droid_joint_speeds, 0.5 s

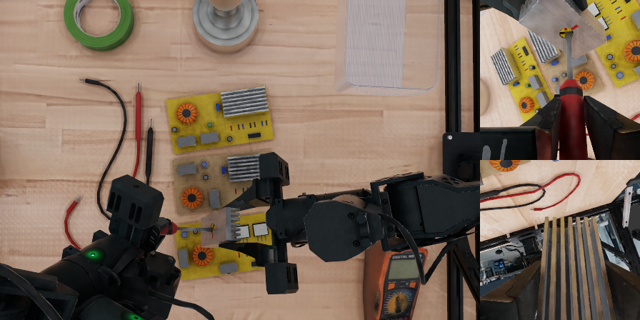R joints 11 90 46 18 0 -161, -83 -13 168, -17 88 -44, -95 -3 31, 44. L joints -21 99 91 -63 -22 4, -80 76 205, 24 -41 -88, -87 31 -38, 17. Camera -4 -11 704, 3 -4 -100, 1 -100 4

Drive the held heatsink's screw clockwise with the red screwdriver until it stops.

[0.00, 0.00, 0.00, 0.00, 0.00, 0.00, 1.00, -0.22, -0.01, -0.22, 0.19, -0.55, 0.36, 1.00]
